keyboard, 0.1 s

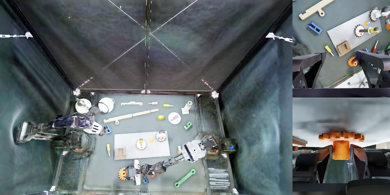R -120 1226 36, -86 51 -8, 10 2 -99, 31. L -250 975 258, 39 92 6, 87 -35 -34, 60. Camera 1256, 2 90 45, 100 -2 0

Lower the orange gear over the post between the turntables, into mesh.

R> d1 r15 w3 x31 L> s1
